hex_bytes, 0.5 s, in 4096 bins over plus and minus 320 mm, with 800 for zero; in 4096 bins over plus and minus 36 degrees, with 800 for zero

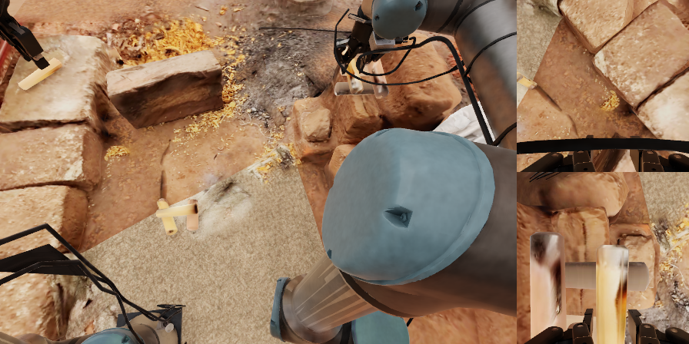R 284 460 569, 8 99 15, -100 9 -3, 41. L -496 410 493, 0 100 0, -85 0 53, 42. Camera 841, 4 89 46, 100 -5 0

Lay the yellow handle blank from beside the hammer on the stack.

83A8626D680280884B8A2800800800800800800848
